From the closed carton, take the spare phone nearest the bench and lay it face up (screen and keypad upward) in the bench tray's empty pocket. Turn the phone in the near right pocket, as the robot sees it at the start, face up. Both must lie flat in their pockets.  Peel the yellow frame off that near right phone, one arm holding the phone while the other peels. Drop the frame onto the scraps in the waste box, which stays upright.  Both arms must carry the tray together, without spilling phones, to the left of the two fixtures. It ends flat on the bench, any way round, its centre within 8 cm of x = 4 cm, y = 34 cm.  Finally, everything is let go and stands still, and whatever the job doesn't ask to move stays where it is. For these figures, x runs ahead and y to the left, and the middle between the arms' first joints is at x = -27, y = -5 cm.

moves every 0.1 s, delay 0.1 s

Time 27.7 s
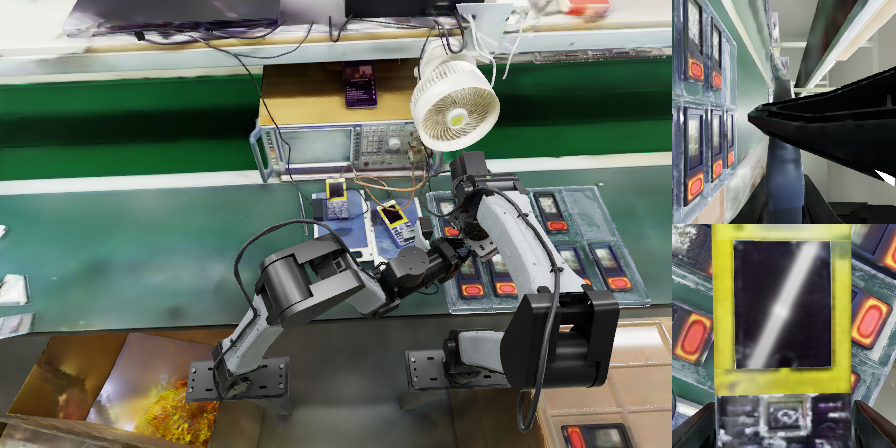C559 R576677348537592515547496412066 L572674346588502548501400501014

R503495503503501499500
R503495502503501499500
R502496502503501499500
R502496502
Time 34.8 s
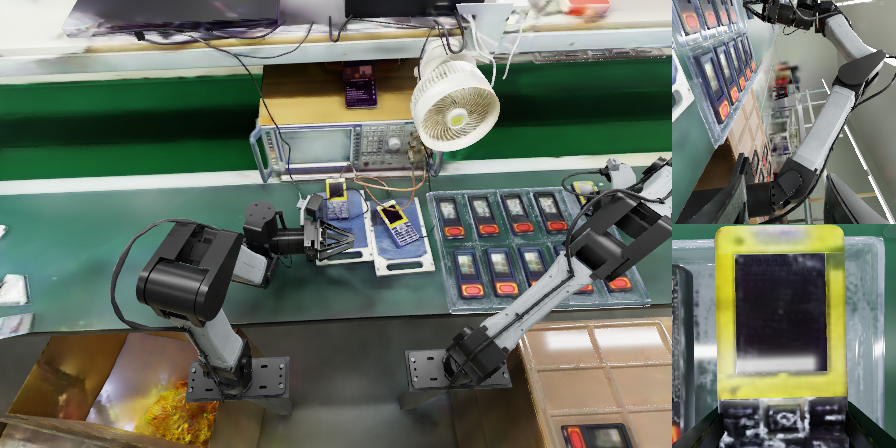C559 R660699382497592540600502504054 L507671347600504503504401484039

R500497501
R501497500
R501497500
R501498500
R501498500
R501498500
R501498500
R501498500
R502502499499501500490
R504506497498501500490
R505512495497500500490
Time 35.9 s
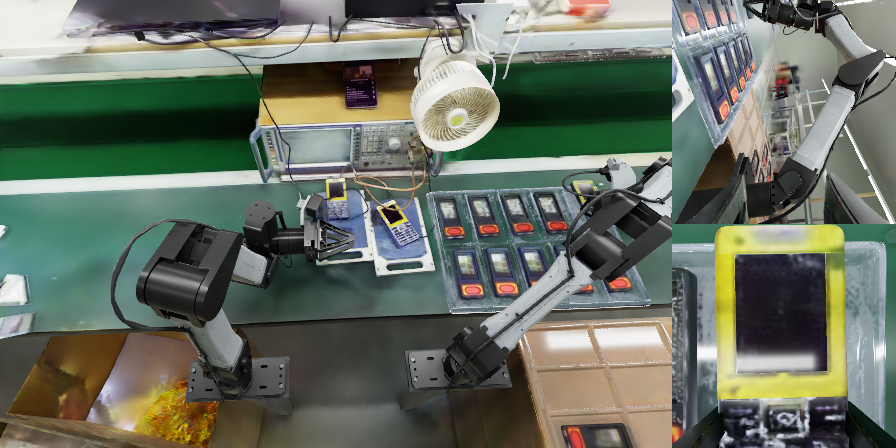C559 R660698382496591541600502505054 L507671347600504503504401484039

R505519493495500501490
R503522492495500501490
R501522493495501501490
R500520494496501501490
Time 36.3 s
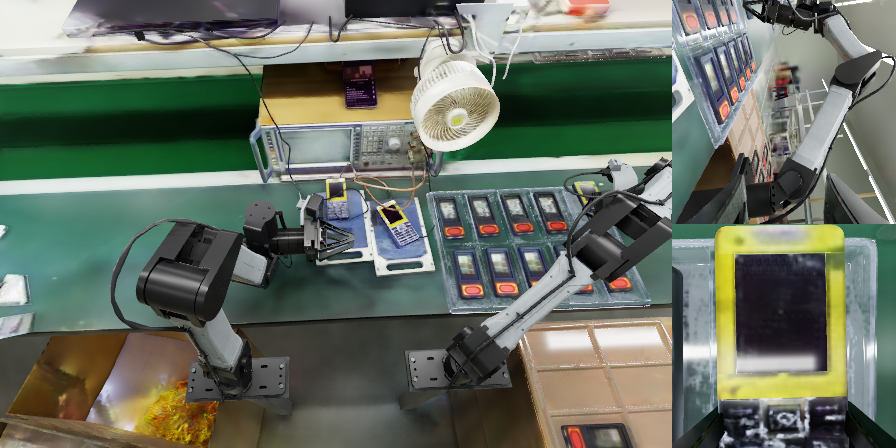C559 R662700382497592540600501505054 L507671347600504503504401484039

R499518495497500501490
R499519496497500501490
R500521496
R500520496
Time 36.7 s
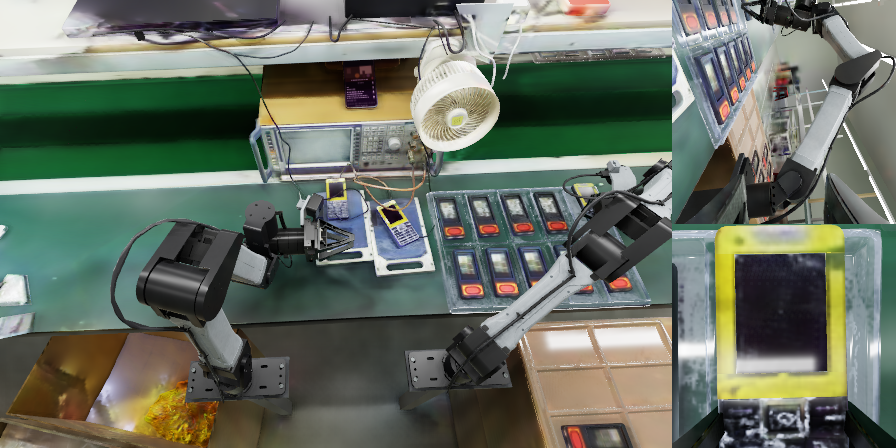C559 R662701382497592540600501505054 L507671347600504503504401484039

R499523496497501501490
R499525496497501501490
R499523496497501501490
R500518497
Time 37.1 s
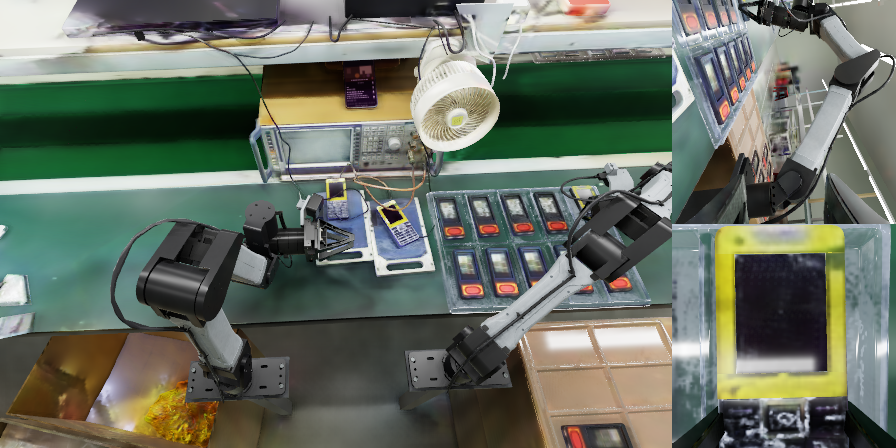C559 R662703381497592539600501505054 L507671347600504503504401484039

R500516497
R499516496
R498514496497500502490
R499509498
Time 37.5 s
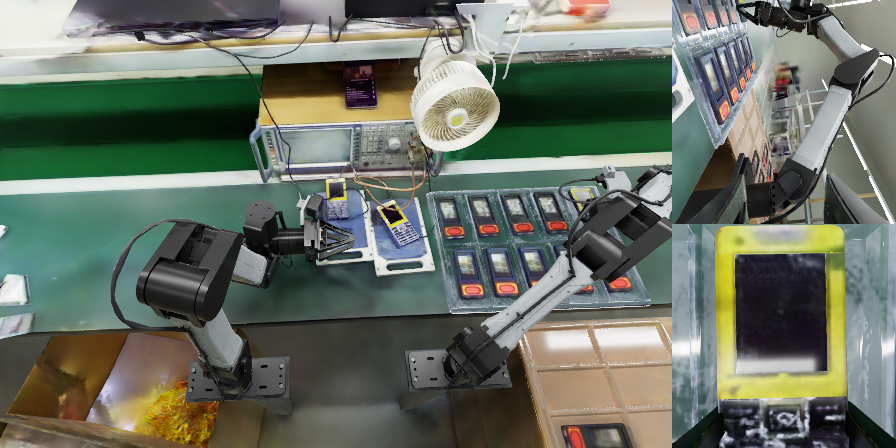C559 R662706381497592538600501505054 L507671347600504503504401484039

R500504499
R500502499
R500503499
R500502499
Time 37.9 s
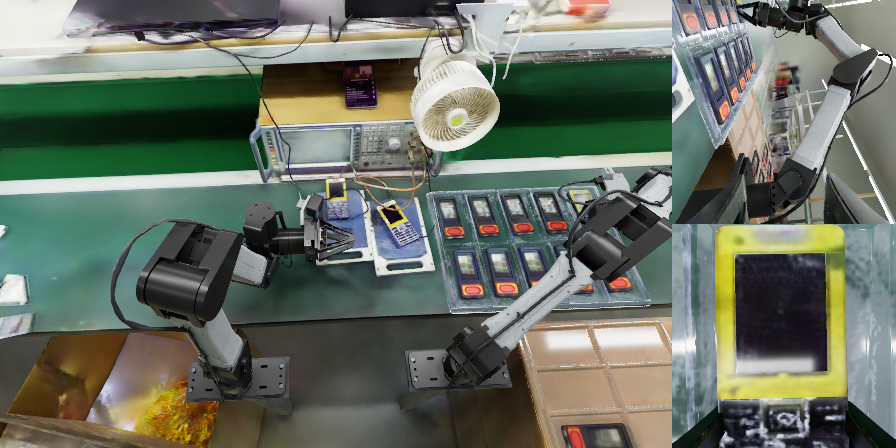C559 R662707381497592538600502505054 L507671347600504503504401484039

R500503499
R500503499
R500503499
R500502499
